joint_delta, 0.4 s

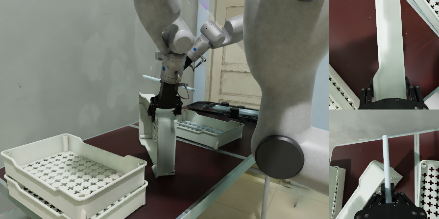R joints 51 81 -73 -123 123 8 -35, 448 -237 240, 67 25 -70, -9 -91 -41, 10. L joints -110 20 134 -123 -128 11 36, 325 8 182, 31 -29 -91, -75 -66 -4, 57. Camera -20 687 411, 43 -86 -26, -89 -45 0

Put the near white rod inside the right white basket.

R331363479628357437346490 L500500500500500500500459
